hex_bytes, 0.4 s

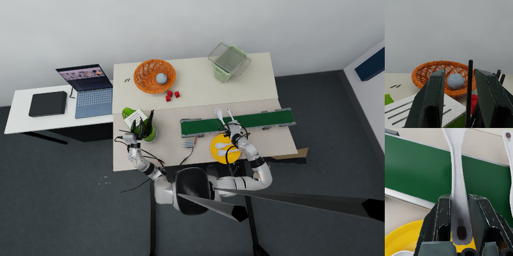R 190 874 273, -30 65 69, 92 0 40, 15. L -290 748 270, 7 -21 98, 99 -7 -8, 26. Camera 987, -1 95 30, 100 1 0

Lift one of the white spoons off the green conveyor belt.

95A5678928CAA36751FFF85E8347077707E87F48F6
